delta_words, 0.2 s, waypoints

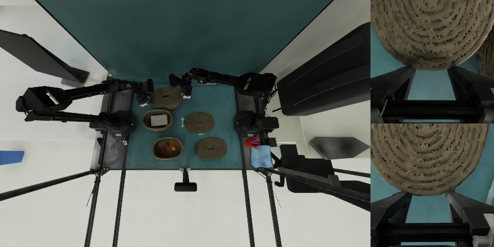R -15 694 375, -30 95 -7, -15 2 99, 46. L -252 703 333, 29 95 4, 16 -1 -99, 45. Camera 786, 1 98 21, 100 -1 0

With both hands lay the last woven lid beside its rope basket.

R left 2 up 1 near 4 tipaway 0 close 1 L right 5 up 2 away 3 tipaway 1 cw 1 close 1
